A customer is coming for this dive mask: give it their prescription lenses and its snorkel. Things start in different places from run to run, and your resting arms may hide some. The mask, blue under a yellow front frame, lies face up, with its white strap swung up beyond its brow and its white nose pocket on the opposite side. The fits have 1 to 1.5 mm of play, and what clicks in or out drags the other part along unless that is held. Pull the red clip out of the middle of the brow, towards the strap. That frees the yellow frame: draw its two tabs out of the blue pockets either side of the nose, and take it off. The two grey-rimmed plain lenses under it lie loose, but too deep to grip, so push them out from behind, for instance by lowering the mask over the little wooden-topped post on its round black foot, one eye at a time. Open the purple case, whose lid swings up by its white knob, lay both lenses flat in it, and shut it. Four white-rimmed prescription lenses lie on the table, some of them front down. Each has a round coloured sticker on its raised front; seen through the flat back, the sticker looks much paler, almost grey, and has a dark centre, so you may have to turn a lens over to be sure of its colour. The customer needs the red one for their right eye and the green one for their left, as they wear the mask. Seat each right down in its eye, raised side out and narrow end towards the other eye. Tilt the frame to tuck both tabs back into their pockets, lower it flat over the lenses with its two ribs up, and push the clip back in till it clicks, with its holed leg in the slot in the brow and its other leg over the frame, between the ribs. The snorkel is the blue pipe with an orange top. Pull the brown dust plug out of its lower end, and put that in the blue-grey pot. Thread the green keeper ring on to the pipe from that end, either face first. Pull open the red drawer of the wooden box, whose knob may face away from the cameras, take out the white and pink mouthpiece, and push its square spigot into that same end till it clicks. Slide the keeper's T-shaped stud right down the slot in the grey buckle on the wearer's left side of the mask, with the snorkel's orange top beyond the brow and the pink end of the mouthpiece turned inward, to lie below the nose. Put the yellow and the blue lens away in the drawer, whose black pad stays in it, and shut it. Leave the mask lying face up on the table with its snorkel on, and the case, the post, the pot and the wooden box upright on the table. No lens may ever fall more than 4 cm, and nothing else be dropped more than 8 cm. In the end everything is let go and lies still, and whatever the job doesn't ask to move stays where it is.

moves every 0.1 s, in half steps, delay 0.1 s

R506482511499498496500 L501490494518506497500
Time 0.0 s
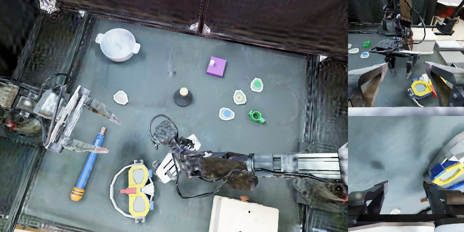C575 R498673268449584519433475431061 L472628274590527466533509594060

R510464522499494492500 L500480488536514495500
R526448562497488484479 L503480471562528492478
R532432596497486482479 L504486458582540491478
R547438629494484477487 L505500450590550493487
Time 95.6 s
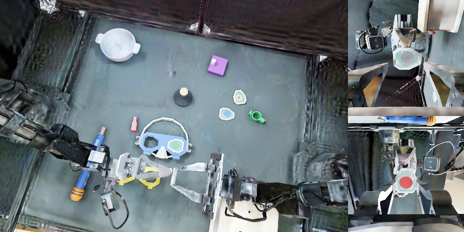C575 R507640251402502519481501402033 L502640255598503479505401509058

L415516492415510557484
L419520493414506561484
L423522490414502563490
L422524486415498565500
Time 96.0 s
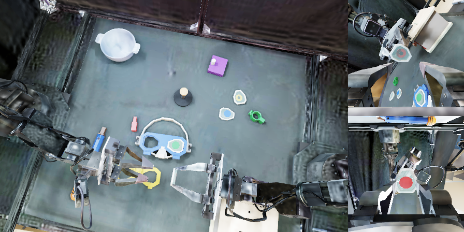C575 R507640251402502519481501402033 L491641254593518470533424556043

L424524486417494567500
L424526484419490568500
R516502501497498494490 L426528486424486571500
R533506500495496487490 L426530486428482573500
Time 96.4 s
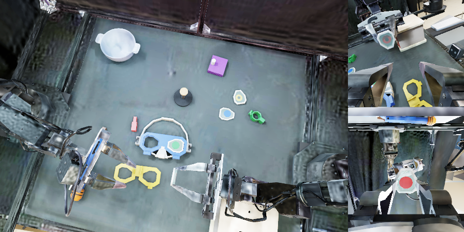C575 R507640251402502519481501402033 L478643252584535458547493588043

R519510517488494468490 L428530485433478576500
R499514535481492453490 L428532485436474579500
R473518552479494443490 L430534485442468582500
R456514555483496440490 L432536483447466585500
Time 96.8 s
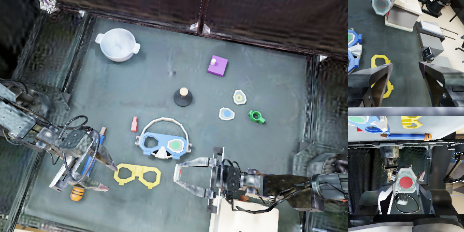C575 R507644256405529514484496401033 L465646250571552452519551584043

R445514555486494436490 L439530481456466580500
R464504533490496459490 L461522489478472557500
R462512538492496457490 L462522493484472556500
R449526542493494444490 L453530489484464568500
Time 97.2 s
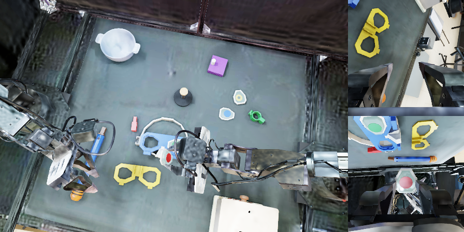C575 R501646264417555509485494401033 L457649247557565450477571566043

R437536555494494428490 L442538485484454585500
R441548562498496425490 L440546485493448589500
R444554558498496427490 L440554487501446591500
R457556543500498437490 L447562488514446585500
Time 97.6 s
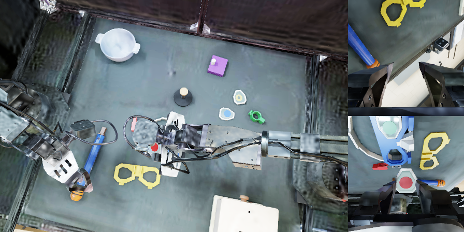C575 R489656274451587504487497401033 L447655245531585458420547537043

R467554531500498449490 L451566491524448581500
R479542518500500467490 L460562491526462564500
R488532510500500480490 L471554495523474548500
R491510506500502492490 L481534496515490528500
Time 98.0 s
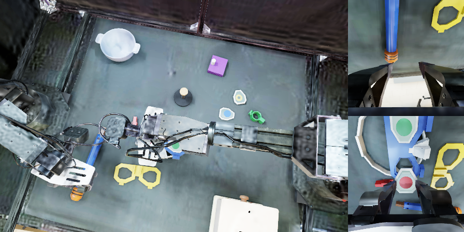C575 R486667278475597504488501401033 L441664244504596473401507512043

R494496503 L487520498509498513500
R496486501 L491510498503504506500
R496484501 L491508498503504504500
R496484501 L493510497503504504500
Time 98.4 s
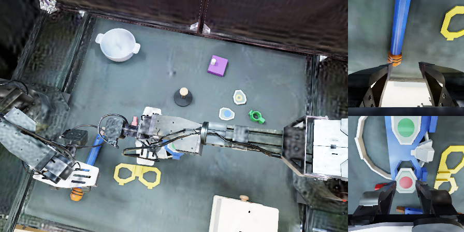C575 R486668278477597504488501401033 L441666244500597475400503510043

R496484501 L491510498503506504500
R496486501 L494506499
R498488500 L496502499
R498490500
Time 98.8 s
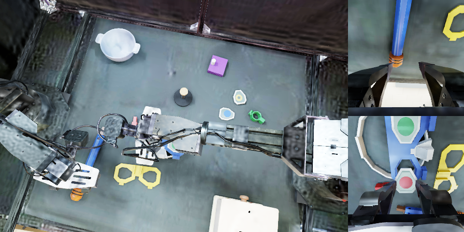C575 R485668278477597504488501401033 L440667244499597476401501511043

R498492500
R498492500
R498492500
R498492500
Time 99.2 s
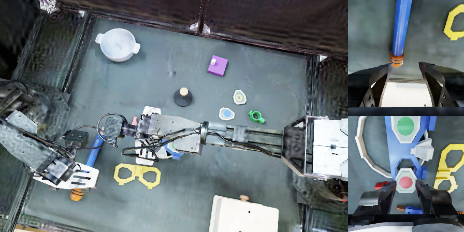C575 R485668278477597504487501401033 L440667244498597476401501512043

R498494500
R498494500
R500496500
hold
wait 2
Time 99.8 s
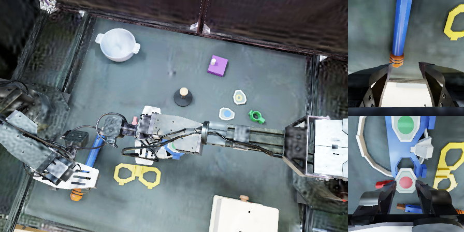C575 R485667278476597504487501401033 L440667244498597476401501512043

hold
R502510500
R502516500499500496490
R506524499499500494490
R508530499499500492490
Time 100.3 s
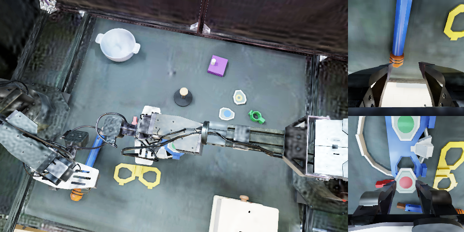C575 R485667278476597504487501401034 L440667244498597477401501512043

R506532499499500492490
R508540499499500492490
R506536499499500492490
R504530499499500494490
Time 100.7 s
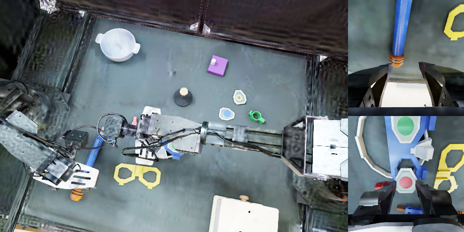C575 R485668278477597504487501401034 L440667244498597477401501512043

R506528499499500494490
R504526499
R504524499
R504526499
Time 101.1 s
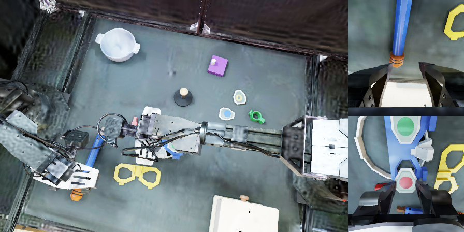C575 R485669278478597504487501401034 L440667244498597477401501512043

R504518499
R502510500
R500504500
hold
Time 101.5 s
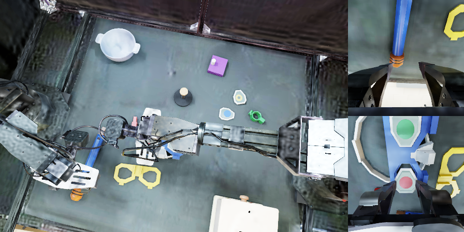C575 R486671278479598503487501401034 L440667244498597477401501512043

hold
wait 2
R506502499499500496490
R510502498
R512502498499500494490
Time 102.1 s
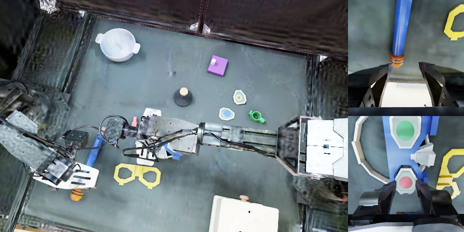C575 R486672278481598503487501401034 L440667244498597477401501512043

R514502499499500492490
R516502499499500492490
R514502499497500493490
R510500498
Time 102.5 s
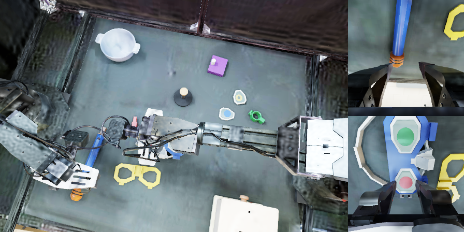C575 R489672277485599502487500401034 L440667244498597477401501512043

R506500499
hold
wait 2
R500500498500498500514
R500500500500498500505
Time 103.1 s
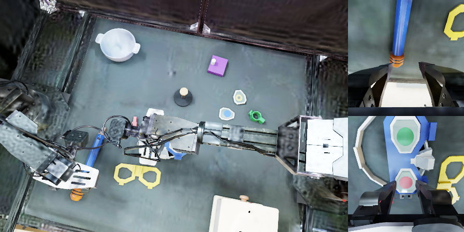C575 R489672277486599501487500401034 L440667244498597477401501512043

hold
hold
hold
hold
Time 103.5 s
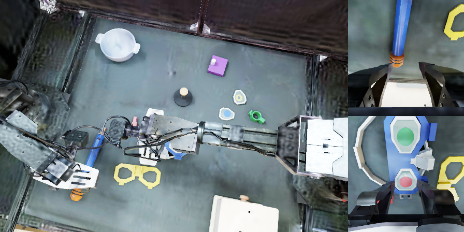C575 R489672277486599501488499401039 L440667244498597477401501512043

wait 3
R500480500
R502460500502500502500
R528450497508500521500 L511482504
R552442494516502542500 L521464504
R575456488519500555507 L562460517499498496500
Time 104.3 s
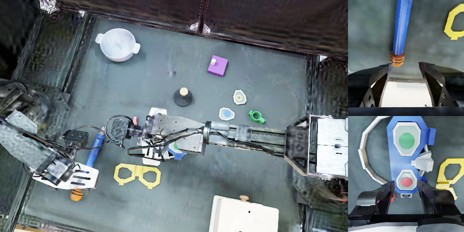C575 R492669278480598504487501401039 L440666244497597477401500513043

R591476485517498558507 L599466528499498494500
R600496479515494558505 L630488540499496494500
R603508476511494557500 L639506545
R600520479506496554500 L628524541497496496500
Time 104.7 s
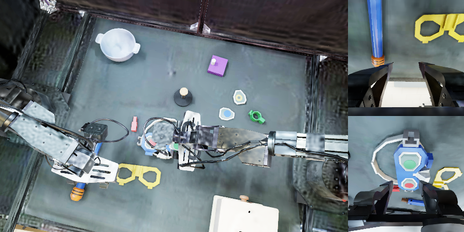C575 R509665276444582513487507401045 L460662249500597477401503513043

R596530482501496551500 L614534533
R581538489498498541500 L588542526
R567544487494496534500 L571546519497498496500
R539544489494498522500 L547544513
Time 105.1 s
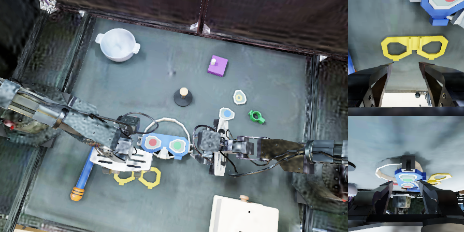C575 R521668274425564513487505401045 L474669254500597476401504513043

R519548492494498511500 L532538510
R513538493 L520520506
R513528493 L513506504
R515522493 L511496502
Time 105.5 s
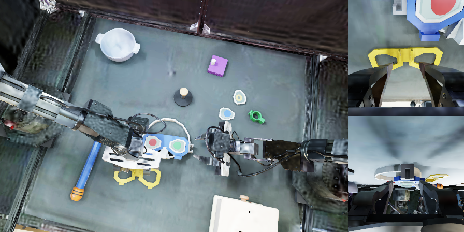C575 R523671274418557512487502401045 L478675255501597475401504513043

R515522493497500494500 L509496502
R515520493497500494500 L509496502
R515522493497500494500 L509496502
R511516494 L507494503
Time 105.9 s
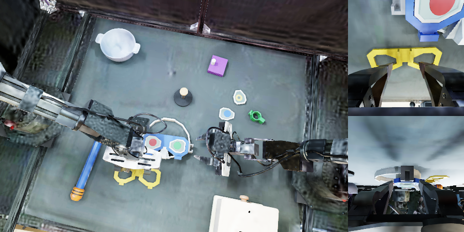C575 R524673273419558511487502401045 L479675255501597475401505513043

R506508497 L504496501
R505506495
L502496500
hold
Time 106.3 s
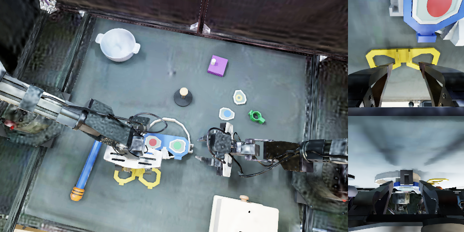C575 R525674273420559511487501401045 L479675256502597475401505512043

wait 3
R490506502 L498508502500498502500
R480514504 L496518503503498504500
R470516504 L493528503503498507500
R462512503 L491534504504500509500
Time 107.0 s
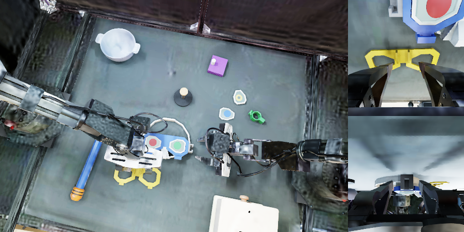C575 R523677274421560511486500401045 L479676256501597475401504512043

R470504502 L492526501503500507500
R482496499 L496514501
R488492500 L496510501
R488492500 L496508501
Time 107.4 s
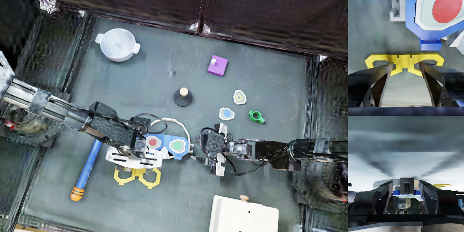C575 R521679274421560511486500401045 L479679256499597476401502512043

R488492500 L496508501
R488492500 L496508501
R492492500 L496506501
R496496499 L496502499
R496496499
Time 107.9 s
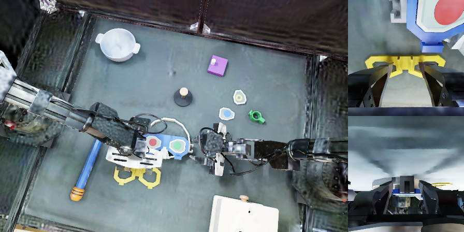C575 R520678274420559511486500401045 L479679256498597477401501512043

hold
hold
hold
hold
R500498502500500500460 L500500500500500500460
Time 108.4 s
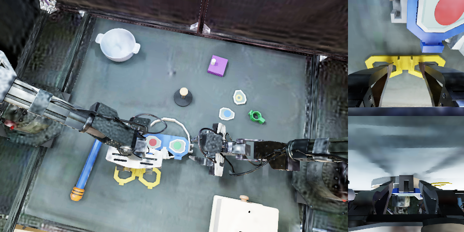C575 R520678274420559511487501401045 L479679256498597477401501512043

R500498500500500500460 L500500500500500500460
R500498502500500500469 L500500500500500500472
R500498500500500500475 L500500500500500500476
R500498502500500500475 L500500500500500498476
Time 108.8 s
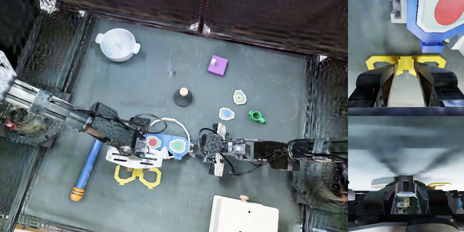C575 R520678273420559511487501401026 L479679256498597477401501511024

R500498502500500500475 L500500500500500500476
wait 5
L500480502
L503460504
L522432520509500496490
L544412536517500493490
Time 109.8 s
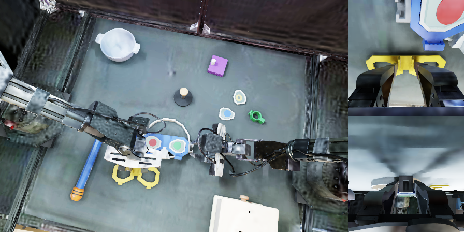C575 R520678273420559511487501401026 L478676257497598478401499512024

L567412561525502491490
L580422578529502490490
L584444586531500490490
L581464584531498492490
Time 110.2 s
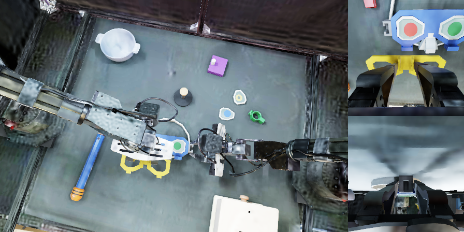C575 R520678273420559510488501401026 L490662268501600495401502513024

L569488572527500493490
L561500564523500494490
L543514543515500495490
L525524526509498496490
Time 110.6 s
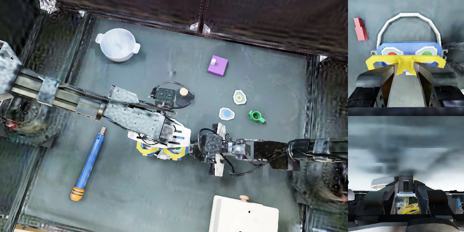C575 R520678273420559510488501401026 L499663278503600509401502514024

L515516513
L512504508
L505500507
L503498507
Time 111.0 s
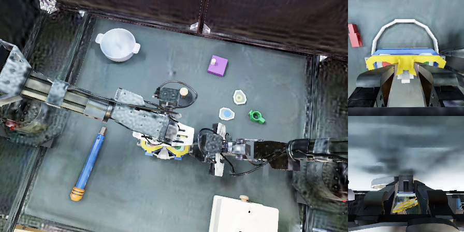C575 R520678273420559511488501401026 L500665279504599510401503513024

L505498507
L505498507
L505498507
L505498505
L503498504
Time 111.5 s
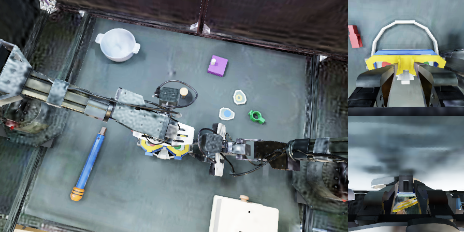C575 R520678273420559511488501401026 L500665280504599511401503513024

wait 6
L500504500
L500508500500500502490
L500514502
L498516502501500506490
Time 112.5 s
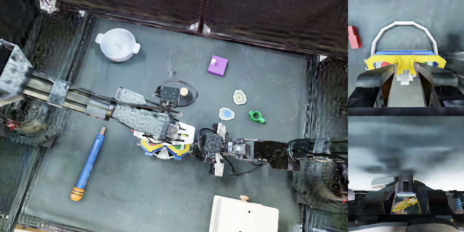C575 R520678273420559511488501401026 L500666280504599511401502513024

L500510502
L498506502
L497504496496500501490
L499506492492500501490
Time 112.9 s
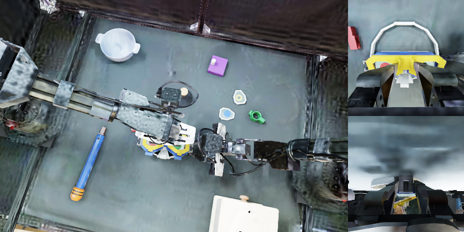C575 R520677273420559511488501401026 L501667280502599511401501513024

L496510491486500503490
L495512493482500503490
L493514495478500504490
L491516496477500506490
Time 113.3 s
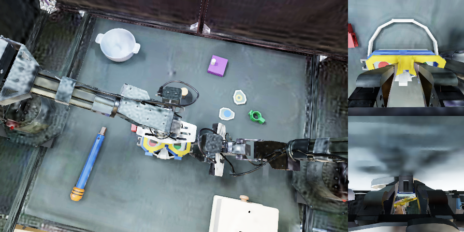C575 R520677273420559511488501401026 L501668279502600502401502512024

L491518496475500507490
L491520494473500507490
L491520496472500505490
L491520496472500505490
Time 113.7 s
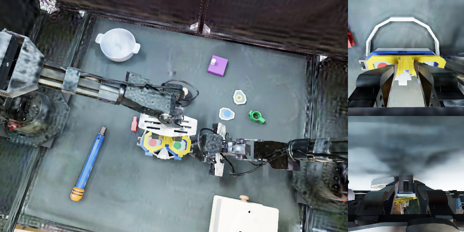C575 R520677273420559511488501401026 L502669280500599487401502512024

L491518494481500506490
L491514494491500506490
L488512492
L488512492
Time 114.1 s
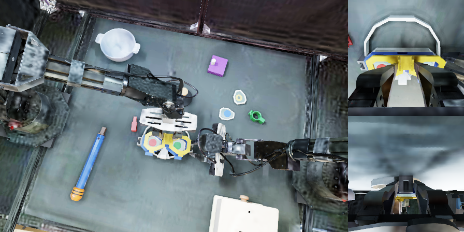C575 R520677273420559511488501401026 L502670280500598480401502512024

L490510492
L490510492
L490510492
L491510494
L491510494
L491510494
L489502496508502500490
L489494498516502501490
L488488502524502499490
L489484504528502499490
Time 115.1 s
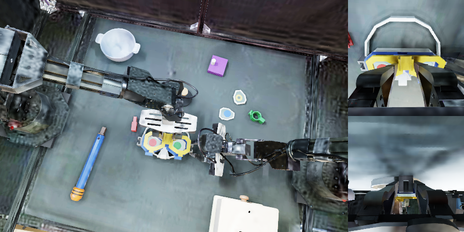C575 R520677273420559511487501401026 L501670281500599487401501511024

L492482501528502497490
L495482497526502495490
L499484496526502495490
L499484496526502495490
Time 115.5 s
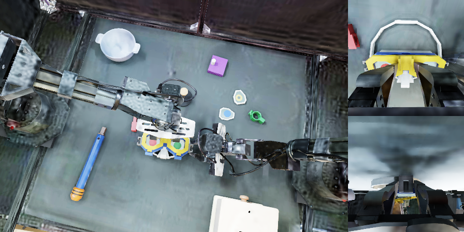C575 R520677273420559511487501401026 L500668281501600502401500511024

L499486496528502495490
L501486494528504495490
L499490496518504497490
L499492496508502499490
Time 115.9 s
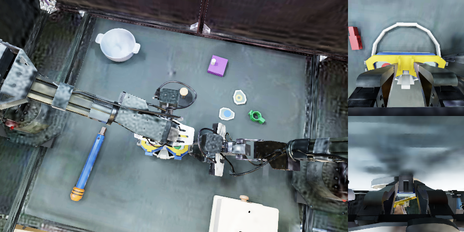C575 R520677273420559511487501401026 L500667280503599516401501513024

L502496500
L502496500
L502496498
L502496498
L502496498
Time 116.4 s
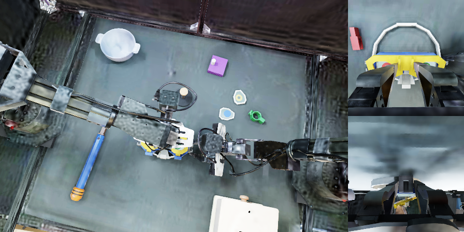C575 R520677273420559511487501401026 L500667280503598518401501512024

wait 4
L499500496
L501500494
L500500492
L500500492
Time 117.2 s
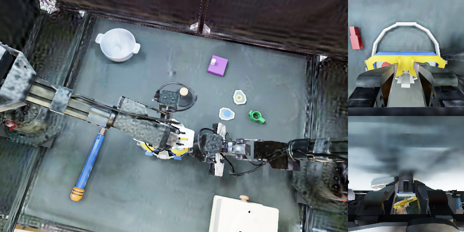C575 R520677273420559511487501401026 L500667279503598518401501512024

L501500494
L499502494
L499502494
L499502494
L499502494
L499502494
L499502494
L499502494
L499502496
L499502496
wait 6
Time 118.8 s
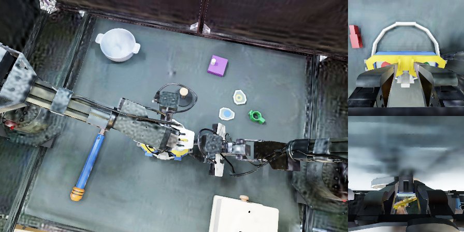C575 R520677273420559510488501401026 L500667279503598518401501512024

L500500500
L500502502
L499502504
L499504506
L498504502
L500502502
L498502500
L498504500500498500490
L498504498
L498504500
L498504500
L498504500
L498504500
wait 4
L499498506
L499498506
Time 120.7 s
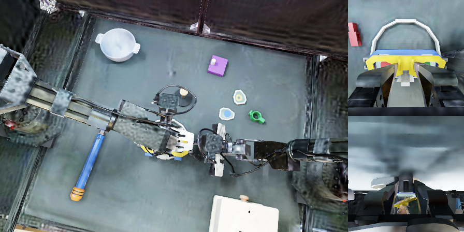C575 R520677273420559511488501401026 L500667278503598518401501512024

L499498506
L499498506
L499498506
L501498504
hold
L500502502492500500490
L500504502484500501490
L501508504480500502490
L501508504478498504490
L500508502478498504490
